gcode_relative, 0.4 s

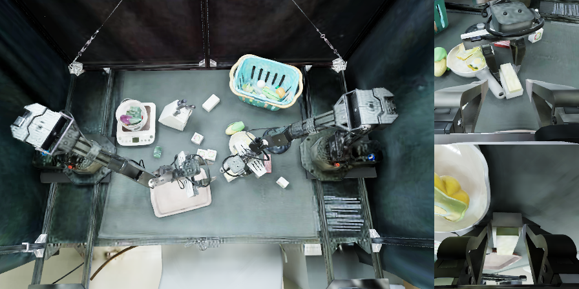R -52 -120 16, -27 40 -88, -83 -56 0, 37. L -78 -17 127, 21 -86 -46, -97 -24 -1, 45. Camera -271 -30 1015, 31 -1 -95, -1 -100 0

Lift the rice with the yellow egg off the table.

T1 G91 G1 X-3.2 Y-2.8 Z19.5 A-0.2 B0.0 C-0.5 S0.0
T2 G91 G1 X0.1 Y-2.9 Z-0.8 A-0.1 B0.2 C0.1 S44.5
